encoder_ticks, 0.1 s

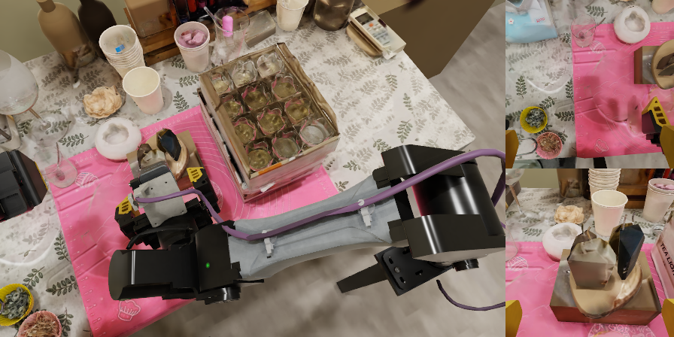R joints 74 118 82 -16 62 48, 273 139 127, 93 2 -37, 3 -100 3, 93. L joints 12 78 97 -84 6 11, 272 313 291, 43 -1 -90, 0 -100 1, 93. Camera 30 89 685, 35 -16 -92, -42 -91 0
2885,3396,2979,1864,2758,2592,93,2187,2935,3149,1089,2112,2173,93

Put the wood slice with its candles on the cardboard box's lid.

2885,3393,2978,1870,2758,2592,93,2187,2935,3149,1089,2112,2173,93
